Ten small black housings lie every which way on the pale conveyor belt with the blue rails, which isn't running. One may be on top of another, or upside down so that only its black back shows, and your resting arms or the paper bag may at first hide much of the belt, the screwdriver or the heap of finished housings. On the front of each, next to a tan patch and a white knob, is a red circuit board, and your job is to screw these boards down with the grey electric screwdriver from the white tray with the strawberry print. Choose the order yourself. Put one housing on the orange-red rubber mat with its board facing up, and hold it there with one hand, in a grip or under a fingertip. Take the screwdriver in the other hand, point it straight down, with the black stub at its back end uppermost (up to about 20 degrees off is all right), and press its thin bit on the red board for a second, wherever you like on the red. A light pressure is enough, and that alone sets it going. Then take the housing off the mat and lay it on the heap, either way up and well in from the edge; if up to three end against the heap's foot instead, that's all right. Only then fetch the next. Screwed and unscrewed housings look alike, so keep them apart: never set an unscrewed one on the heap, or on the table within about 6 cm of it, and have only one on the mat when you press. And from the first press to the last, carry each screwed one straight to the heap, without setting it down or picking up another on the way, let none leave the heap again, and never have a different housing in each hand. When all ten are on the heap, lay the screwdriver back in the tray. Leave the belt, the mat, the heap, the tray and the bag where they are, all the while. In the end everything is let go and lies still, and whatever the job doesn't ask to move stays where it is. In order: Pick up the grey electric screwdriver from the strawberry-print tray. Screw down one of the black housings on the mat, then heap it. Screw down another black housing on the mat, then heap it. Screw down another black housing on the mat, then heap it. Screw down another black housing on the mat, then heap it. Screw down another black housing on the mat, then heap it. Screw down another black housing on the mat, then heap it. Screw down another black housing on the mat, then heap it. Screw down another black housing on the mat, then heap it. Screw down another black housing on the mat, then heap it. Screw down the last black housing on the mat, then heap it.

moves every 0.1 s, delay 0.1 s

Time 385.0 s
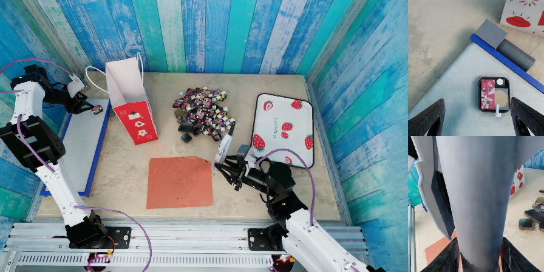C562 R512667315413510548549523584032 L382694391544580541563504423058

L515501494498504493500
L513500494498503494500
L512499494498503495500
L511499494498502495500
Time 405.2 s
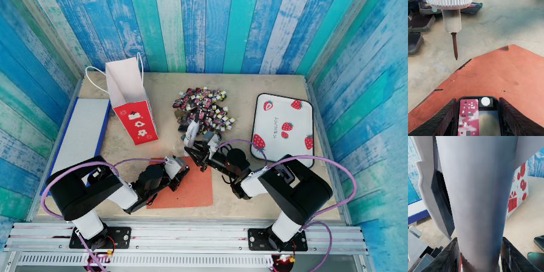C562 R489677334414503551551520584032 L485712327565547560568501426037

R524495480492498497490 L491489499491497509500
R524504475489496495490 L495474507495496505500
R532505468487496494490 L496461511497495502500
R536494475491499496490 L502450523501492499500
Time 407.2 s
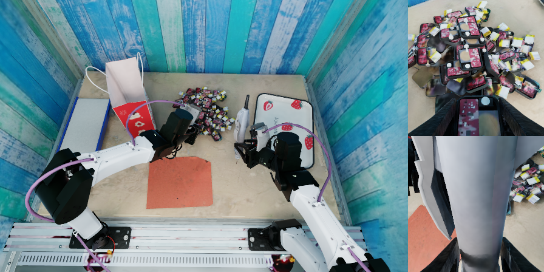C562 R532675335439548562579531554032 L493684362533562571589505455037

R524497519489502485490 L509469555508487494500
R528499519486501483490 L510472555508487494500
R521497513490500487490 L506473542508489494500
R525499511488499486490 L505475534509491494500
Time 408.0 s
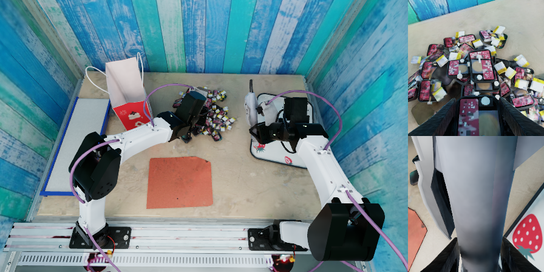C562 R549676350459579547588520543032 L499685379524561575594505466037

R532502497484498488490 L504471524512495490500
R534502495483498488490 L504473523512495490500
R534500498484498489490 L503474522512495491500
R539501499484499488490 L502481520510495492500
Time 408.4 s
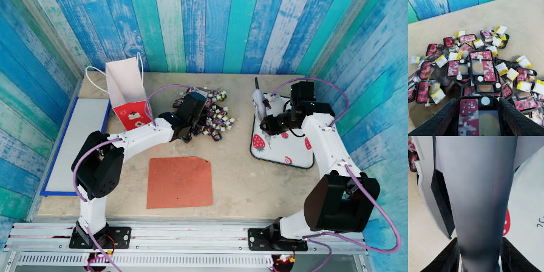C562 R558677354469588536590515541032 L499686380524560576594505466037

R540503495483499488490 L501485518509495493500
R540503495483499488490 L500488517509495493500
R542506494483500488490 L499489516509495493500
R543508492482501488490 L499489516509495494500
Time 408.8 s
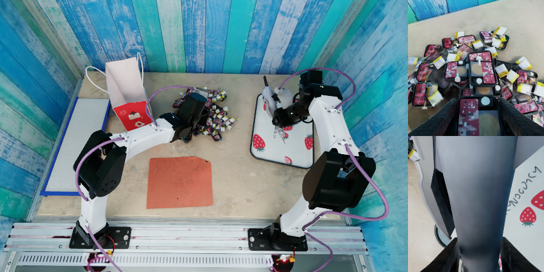C562 R572679360482595526592507538032 L500688381525559577594504467037

R543509491482501488490 L500488516509495493500
R542513491481501488490 L501487516509496493500
R541516491481502489490 L501489515509497494500
R537517489481502490490 L502489515509497494500
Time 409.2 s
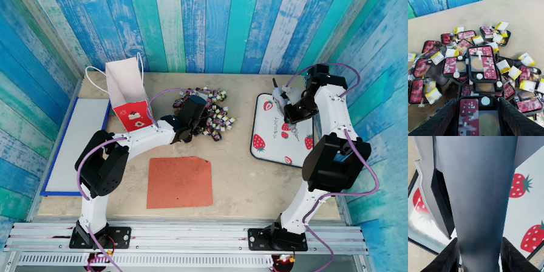C562 R586683364495599515594500535032 L500690381524559577594504467037

R525522486481502492490 L503489515508497494500
R513522483482501494490 L503488515508498494500
R503521482482501497490 L503487515508498494500
R501517483484501498490 L504486514509498494500
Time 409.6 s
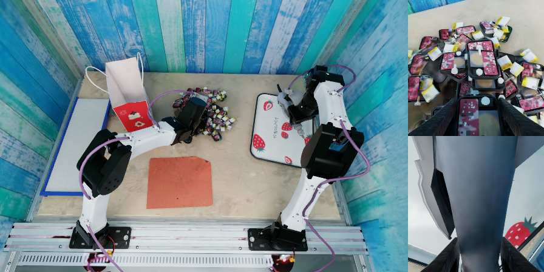C562 R594692366503600504594496534032 L500693381524560576594504467037

R500509484487501498490 L504485514508498494500
R497506482488501499490 L503484514508498494500
R495504482488501500490 L504482514508498494500
R495505482488501500490 L504481514508498494500
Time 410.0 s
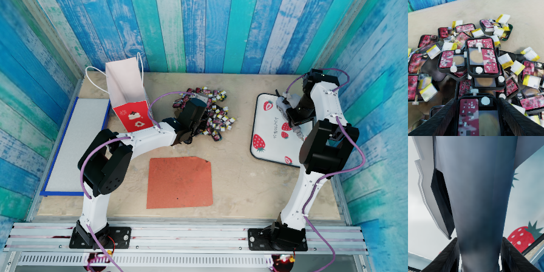C562 R595697366504600498594497534032 L500694381524560576594504467037

R495506481488501500490 L504481514509498494500
R495506480487501500490 L504481514509498494500
R494506479487501500490 L504482514508498494500
R494504480488501500490 L503482514508498494500
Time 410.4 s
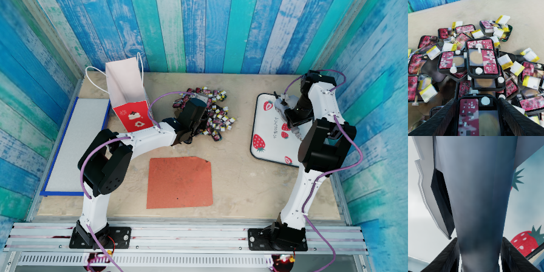C562 R594700366504600496594497535032 L500694381524559577594504467037

R495501480488501500490 L503482514508498494500
R496498480489502500490 L503482514508498494500
R497497480490502500490 L503482514508498494500
R497497479490502500490 L503482514508498494500
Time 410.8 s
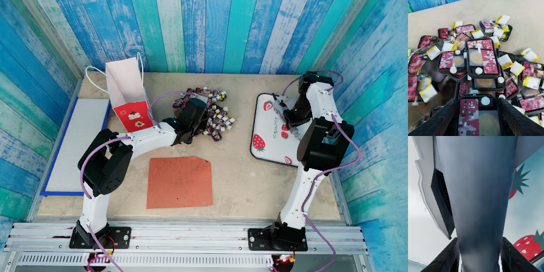C562 R594701366505600494593498535032 L500694381524559577594504467037

R496497479490502500490 L503483513508498495500
R496497479490502500490 L502484511506498495500
R496497479490502500490 L502487508505499497500
R496497479490502500490 L502489506504499497500
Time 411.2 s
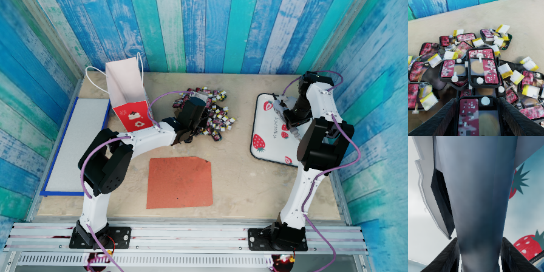C562 R594701366505600494594498535032 L500692383526556579595502468037

R496497479490502500490 L502489506504499498500
R496497480490501501490 L502490506504499498500
R497497482491501501490 L501490505504499498500
R498497486493501501490 L501490505504499498500
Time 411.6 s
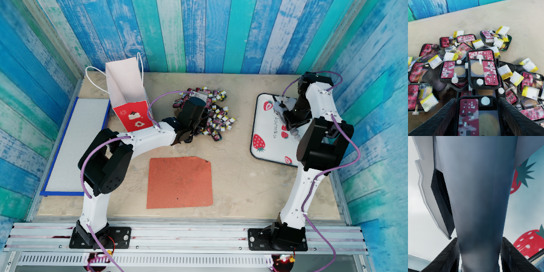C562 R594701364505599491594498534032 L500692383526556579595502468037

R498498489495500501490 L501490505503499498500
R498499490495500501490 L501491505503499498500
R498499490495500501490 L501491505503499498500
R498499490495500501490 L501491505503499498500
R498499490495500501490 L501491505503499498500
R498499490495500501490 L501491505503499498500
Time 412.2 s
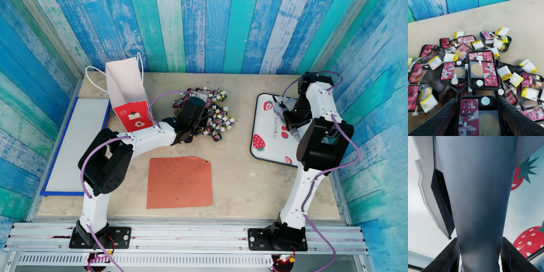C562 R594701364505599490594499534032 L501692384526555579595502468037

R498499491496500501490 L501491504503499498500
R499500494497500501490 L501492504503499499500
R500500496 L501494503
R500500498 L501495502
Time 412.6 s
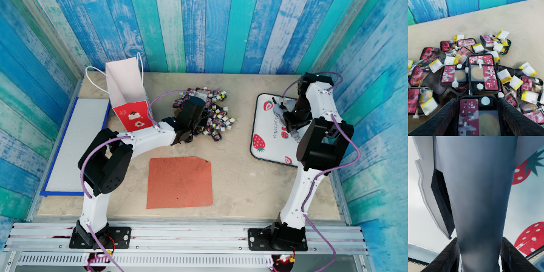C562 R593700362504599487594501534032 L501691384526554580595501468037

L501495502
L501495502
L501496502
R500501498 L501496502
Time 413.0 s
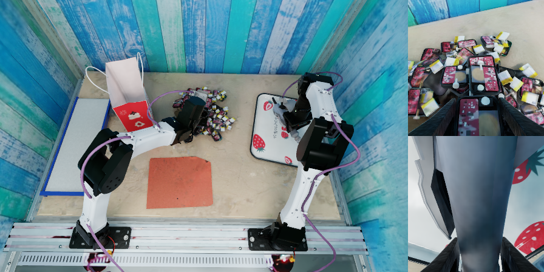C562 R593700362504599486594501534032 L501691384526554580595502468037

L501499502
L501502502
L501505501
L500507501
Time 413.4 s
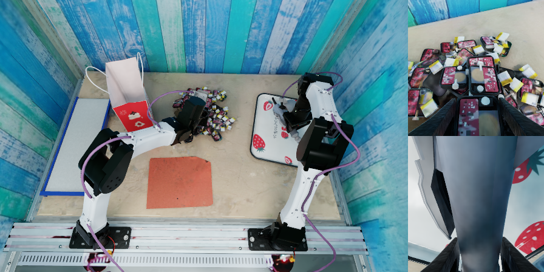C562 R593700362504599486594501534032 L501691385526553581595501468037

L499508500
L499507499
L498506499
L498505499
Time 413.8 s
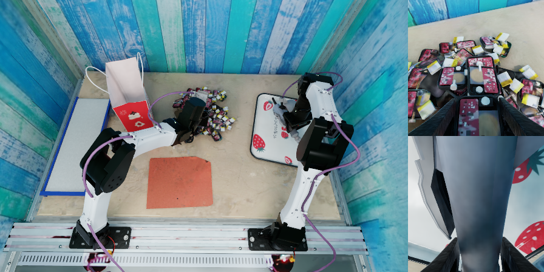C562 R593700362504599486594501534032 L501692385527552581595501468037

L498505499
L498505499
L498505498
L498505498
L498505498
L498505498
L498505498
L498504498
L499502499
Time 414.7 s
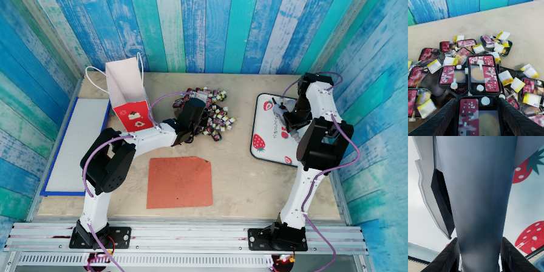C562 R593700362504599486594501534032 L501693385526552581595501469037

hold
hold
L500501500500500500516
L501501500500500500516
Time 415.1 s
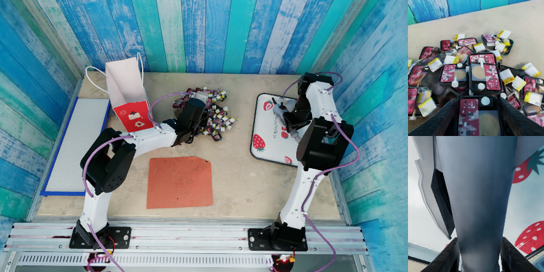C562 R593700362504599486594501534032 L501693385526552581595501469040

L500501500500500500509
L500501499
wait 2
R502512507501500498490 L499486497498501501500
R504523513503501496490 L498473495497501502500
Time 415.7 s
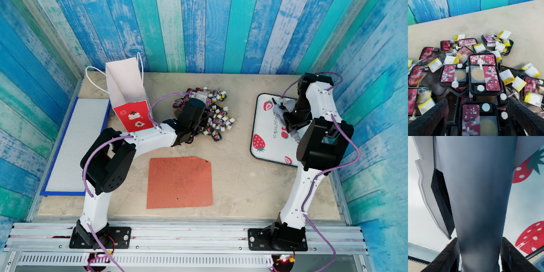C562 R593700361504599486594501534032 L501693385526552581595501469052

R505528517504501495490 L497466494496501503500
R504524515505501496490 L499453497499501501500
R503514513505501497490 L501444499
R501506510505500498490 L501442499503501497500
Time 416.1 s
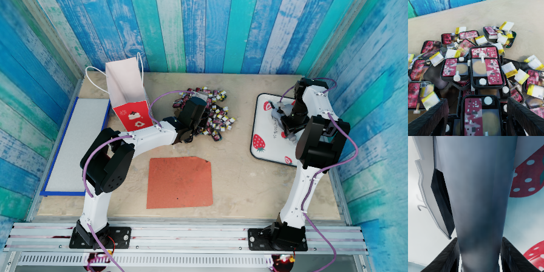C562 R593708362505598483594501534032 L500693384523558578595504469052

R501503509505500498490 L501444499504501496500
R501503507504500499490 L501449498504501497500
R501500508504500499490 L500456498503501497500
R501499508505500499490 L501456499503501497500
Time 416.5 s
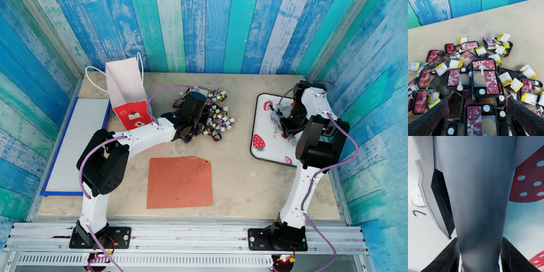C562 R593710361505598483594502534032 L500687384524557579595504469052

R500500507504500499490 L501455500504501496500
R500501505504500500490 L502453501504501496500
R499499505504500500490 L502452501505500496500
R499500503503500500490 L502452501505500496500
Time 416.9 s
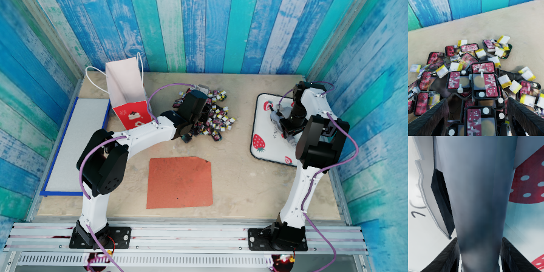C562 R593711360505598482594502534032 L500685385524557579595504469052

R500500503503500500490 L501456500504500496500
R500500503503500500490 L500460498504501496500
R500500503503500500490 L499462498504501497500
R499500503503500500490 L499463497503501497500
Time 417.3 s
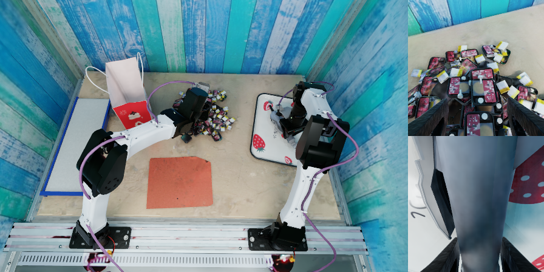C562 R593711360505598483594502534032 L501683386524556579595503469052

R499500503 L499463497503501497500
R500500503 L499462497504501497500
R500499503 L500462498504501496500
R500499503 L500462498504501496500
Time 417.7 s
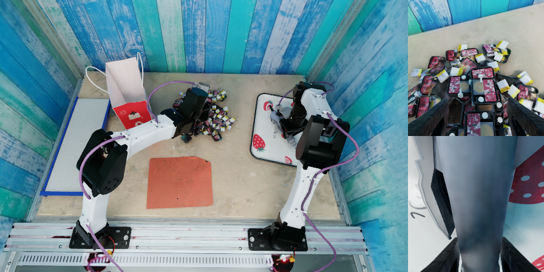C562 R593711360505598483594501534032 L501683385524556579595504469052

R499500503 L500462498504501496500
R499499503 L500462498504501496500
R499500503 L500462498504500496500
R500499503 L500464498504501496500
R500499503 L501473499503501497500
R500499503 L501485499
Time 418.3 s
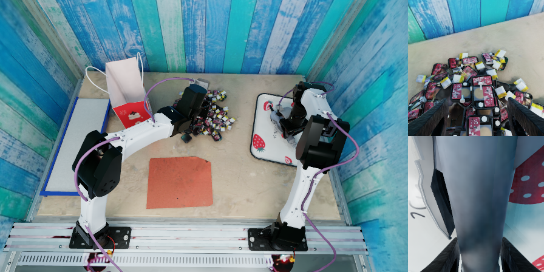C562 R593711360505598483594501534032 L501676385525553581595502469052

R499499503 L501492499
R499499503 L501492499
R499499503 L501492499
R500499503 L501492499
